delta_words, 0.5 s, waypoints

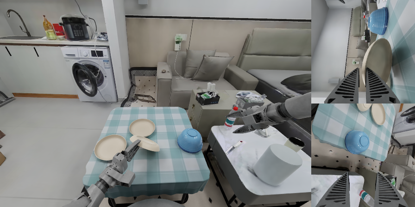R 420 453 506, -21 79 58, -27 -61 74, 78. L -86 571 466, 49 -2 87, 1 100 2, 18. Base. Camera 713, 1 55 84, 100 -2 0

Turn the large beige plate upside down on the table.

R right 0 open 2 L left 18 down 75 near 40 tipnear 6 tipleft 3 open 19 B500500500
